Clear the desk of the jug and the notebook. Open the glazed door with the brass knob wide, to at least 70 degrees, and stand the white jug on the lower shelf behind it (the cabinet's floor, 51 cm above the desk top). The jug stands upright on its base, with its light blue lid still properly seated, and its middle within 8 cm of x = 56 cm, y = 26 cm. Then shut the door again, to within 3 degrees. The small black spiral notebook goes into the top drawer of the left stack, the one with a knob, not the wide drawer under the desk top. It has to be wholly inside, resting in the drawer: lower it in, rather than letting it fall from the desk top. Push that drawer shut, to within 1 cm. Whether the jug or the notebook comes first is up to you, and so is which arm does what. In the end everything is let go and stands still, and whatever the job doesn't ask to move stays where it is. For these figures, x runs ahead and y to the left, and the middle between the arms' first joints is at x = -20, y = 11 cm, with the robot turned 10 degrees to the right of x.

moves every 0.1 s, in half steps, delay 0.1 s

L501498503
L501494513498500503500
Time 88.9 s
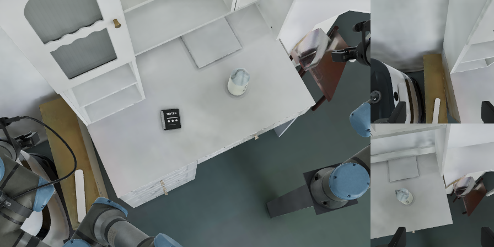C576 R626830393487588545596500527087 L378830324487588546596500527088

L502484530498502506500
L506474551498502511500
L512466571501502513500
L525460592502502515500
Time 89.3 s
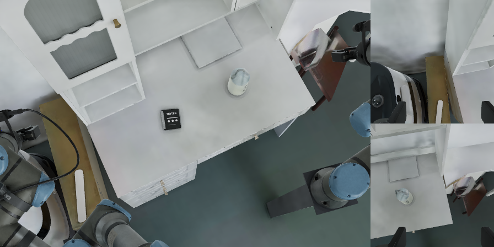C576 R626830393487588545596500527087 L379828330484588545596504526088

L539452610508502517500
L559444627513502517500
L582440640520502517500
L607438646524502515500
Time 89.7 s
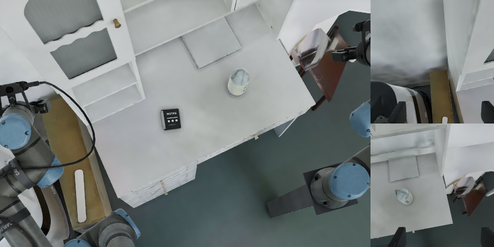C576 R626830393487588545596500527087 L387819350475583550596513526088

L634438644529502511500
L657438637532502506500
L677440621534502503500
L687444602534502498500
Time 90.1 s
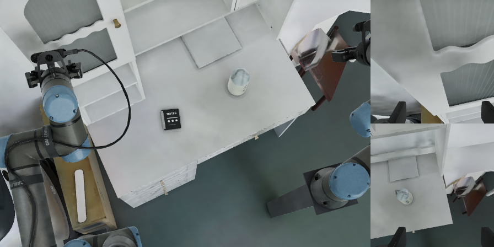C576 R626830393487588545596500527087 L411808375471571564595515527088

L688450581535502494500
L674458558531502491500
L652466540525502490500
L618474523520502491500
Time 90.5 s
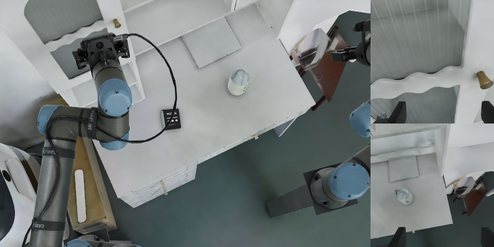C576 R626830393487588545596500527087 L443800389474558577596506528088

L575484512511502493500
L533494504507502497500
L509496501
hold
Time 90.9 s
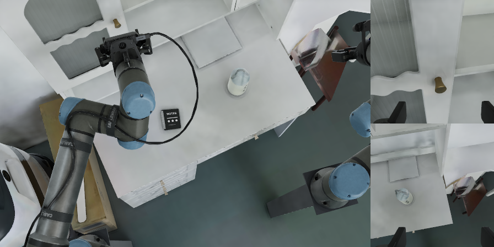C576 R626830393487588545596500527087 L456797391477553581596500527088

hold
hold
L497504508500500500460
L495510516500500500460
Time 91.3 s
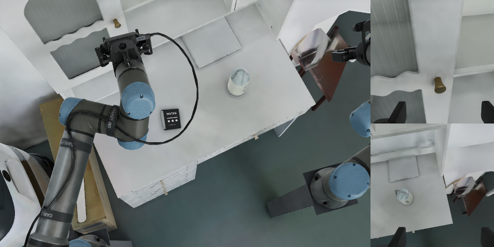C576 R626830393487588545596500527087 L456797391477553582596500527087

L493514522500500500460
L493514522500500500474
L494514520500500500490
L495512518
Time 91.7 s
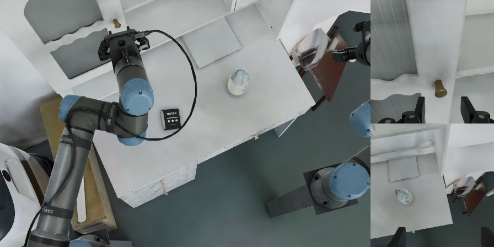C576 R626830393487588545596500527087 L455799394477553582596500527044

L498508515
L497508512
L497506512
L497508512
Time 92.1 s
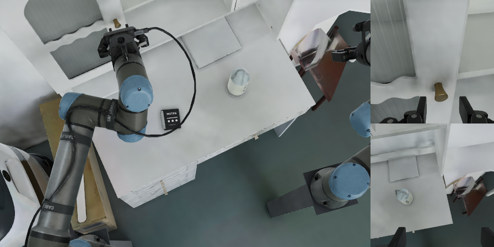C576 R626830393487588545596500527087 L454800397477553582596500527042

L497508512
L496506510
L496506510
L497504508
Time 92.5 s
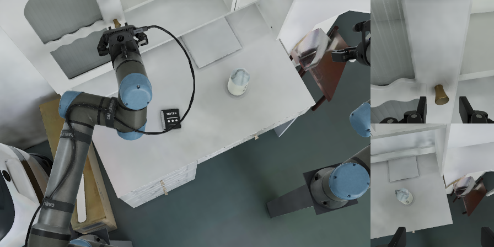C576 R626830393487588545596500527087 L453802398477553582596500527042

L497506508
L498504506
L498504506
L498504506
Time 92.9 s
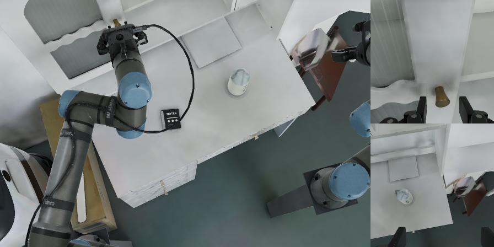C576 R626830393487588545596500527087 L453802399477553582596500527042

L497504508
L497504508
L500504507
L498502506
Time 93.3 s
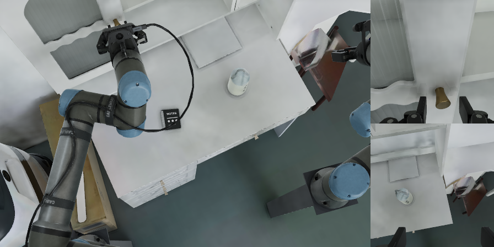C576 R626830393487588545596500527087 L453803400477553582596500527042

L498502506
L498502506
L500504507
L498502506
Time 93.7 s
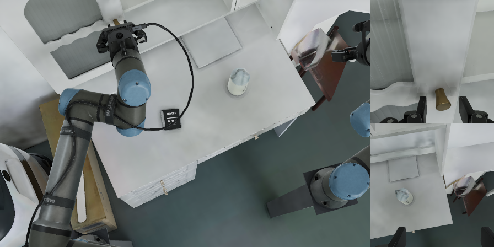C576 R626830393487588545596500527087 L453804401477553582596500527042

L500502504
hold
hold
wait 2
L499500502500500500463
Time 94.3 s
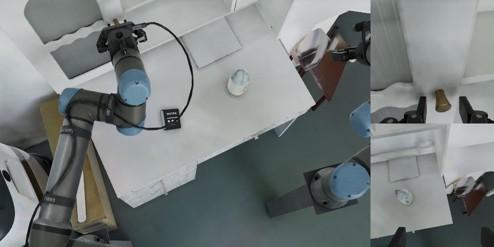C576 R626830393487588545596500527087 L452804402477553582596500527042

L500500500500500500463
L500500500500500500465
L500500500500500500482
L500500500500500500486
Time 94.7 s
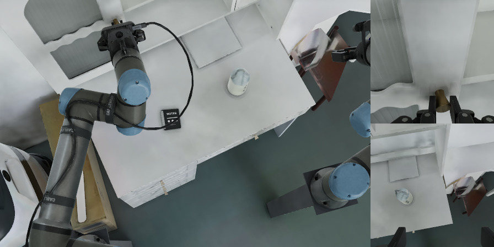C576 R626830393487588545596500527087 L452804402477553582596500527020

L500500500500500500486
L500500500500500500486
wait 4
L505500489500504500490
L507500478500508500490
L510500469500510500490
L510500466500510500490
L510500466500510500490
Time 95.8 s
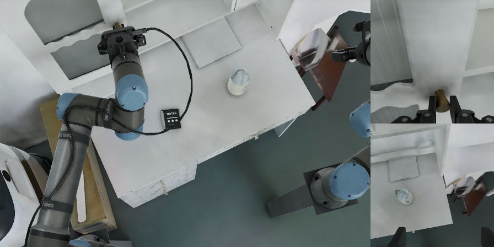C576 R626830393487588545596500527087 L454804398480553583597500523020

L508500465500512500490
L509500468500512500490
L509500468500512500490
L506500475500506500490
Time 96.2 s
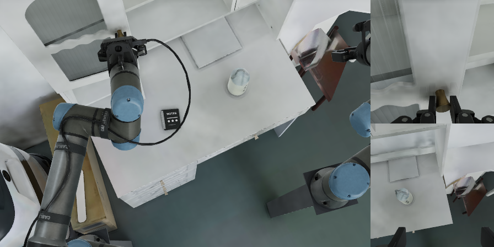C576 R626830393487588545596500527087 L455804392486553584599500516020

L504500474500508500490
L504500472500508500490
L504500464500512500490
L503500466500510500490
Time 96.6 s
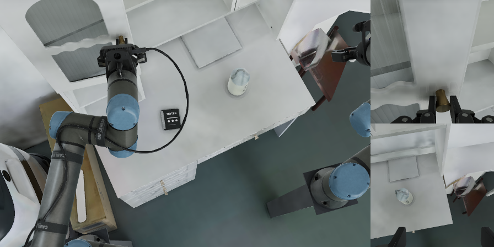C576 R626830393487588545596500527087 L456804388491553584599500511020

L503500466500510500490
L503500466500510500490
L503500466500510500490
L502500463500512500490
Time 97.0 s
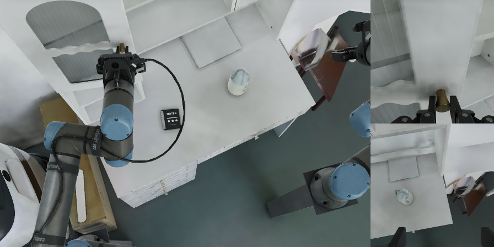C576 R626830393487588545596500527087 L457804382496553585600500504020

L502500475500508500490
L500500474500508500490
L498500473500508500490
L497500463500512500490
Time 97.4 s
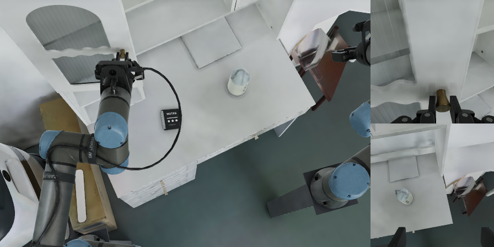C576 R626830393487588545596500527087 L457804377501553585600500499020

L496500465500510500490
L495500466500510500490
L495500466500510500490
L495500466500510500490
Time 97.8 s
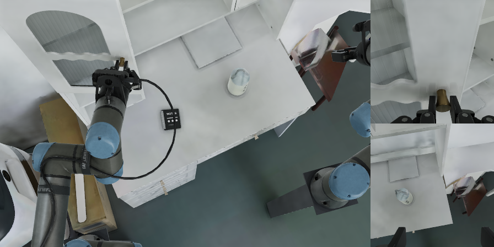C576 R626830393487588545596500527087 L457804371507553585600500492020

L495500466500510500490
L497500475500508500490
L494500475500508500490
L494500472500508500490
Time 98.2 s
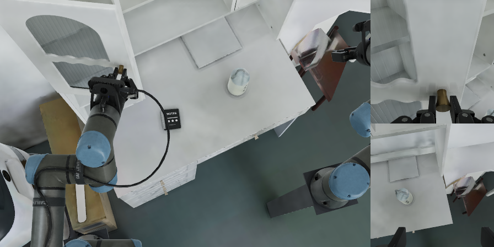C576 R626830393487588545596500527087 L456804366512553584599500486020

L491500466500510500490
L491500466500510500490
L490500468500510500490
L490500468500510500490
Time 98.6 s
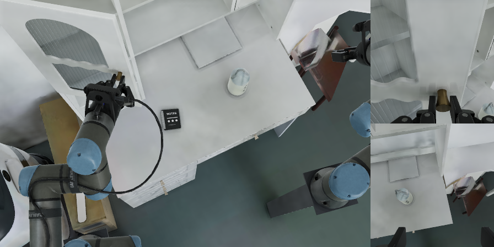C576 R626830393487588545596500527087 L455804360517553583598500480020

L488500466500510500490
L488500466500510500490
L492500476500508500490
L491500477500508500490
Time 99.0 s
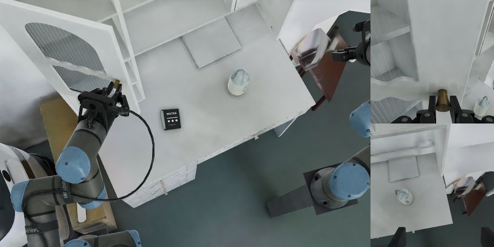C576 R626830393487588545596500527087 L453804355523553582596500473020

L489500476500508500490
L484500469500510500490
L483500470500510500490
L483500470500510500490
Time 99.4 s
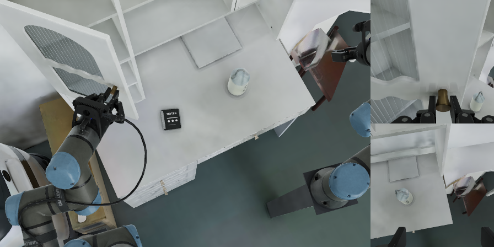C576 R626830393487588545596500527087 L452804350528553580595499468020

L483500470502510501490
L482500469501510503490
L482500469501510503490
L488500478500508500490
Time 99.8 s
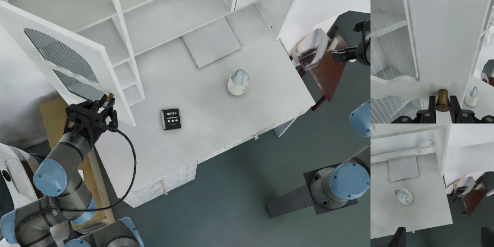C576 R626830393487588545596500527087 L449804345533553578592500461020

L487500480500508500490
L484500480500508500490
L479500473500510500490
L477500473500510500490
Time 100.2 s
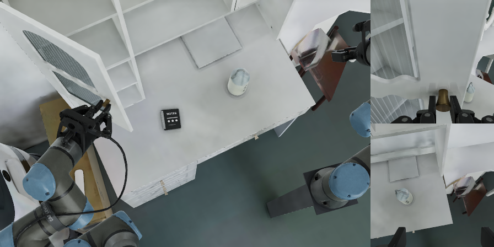C576 R626830393487588545596500527087 L446804341537553576590500456020

L477500473500510500490
L477500473499510502490
L477500473500510500490
L477500476500510500490
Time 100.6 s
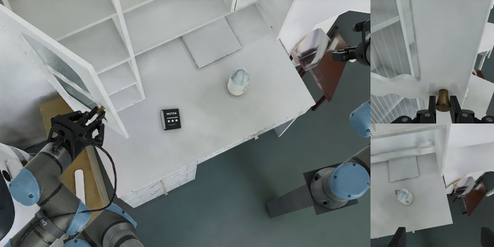C576 R626830393487588545596500527087 L443804336543553573587500450020

L485500483502506501490
L484500485501506503490
L484500485500506500490
L480500483500508500490
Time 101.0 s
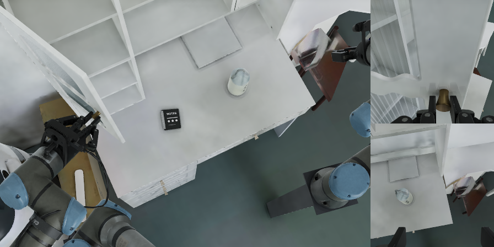C576 R626830393487588545596500527087 L440804332546553571584500446020

L482500487500506500490
L484500488500506500490
L485500490500506500490
L485500490
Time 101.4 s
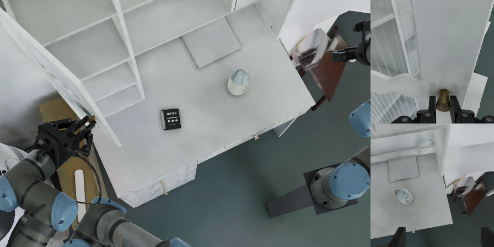C576 R626830393487588545596500527087 L437804330549553569582500442020

L486500491500504500490
L486500491
L490500494500504500490
L490500494
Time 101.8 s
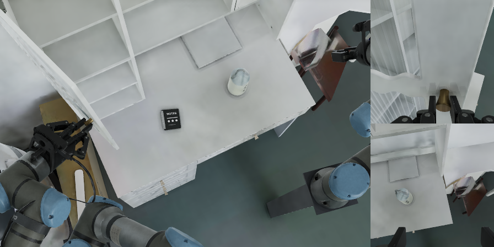C576 R626830393487588545596500527087 L435804328551553568580500440020

L490500496500504500490
L490500496
L492500497500504500490
L490500496
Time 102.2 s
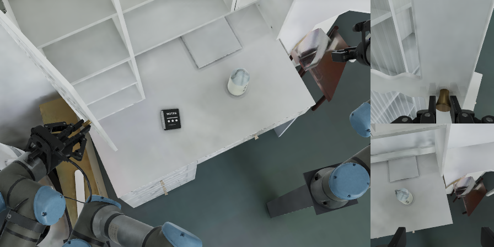C576 R626830393487588545596500527087 L434804327552553567579500438020

L492500497
L492500497
L492500497500502500490
L493500496
